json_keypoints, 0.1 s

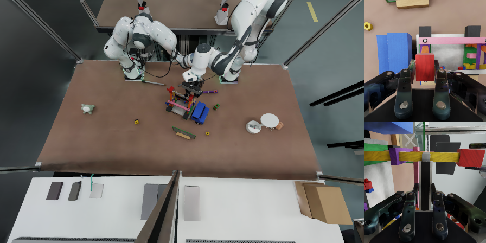R 369 49 206, 90 -38 -20, 19 -7 98, 24. L 428 87 288, 24 -11 -97, -42 -91 0, 29. Camera 877 25 1053, -31 0 -95, -2 100 0
{"right": {"points": [260.8, 94.3, 229.9, 365.3, 50.7, 184.4, 373.5, 47.8, 227.1]}, "left": {"points": [399.9, 100.1, 403.5, 418.0, 65.1, 287.5, 438.7, 109.4, 287.7]}}

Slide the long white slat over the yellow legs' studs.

{"right": {"points": [262.0, 98.4, 229.1, 368.8, 53.8, 196.1, 372.5, 52.6, 215.8]}, "left": {"points": [399.9, 100.2, 403.5, 424.1, 78.2, 287.6, 432.6, 96.4, 287.6]}}
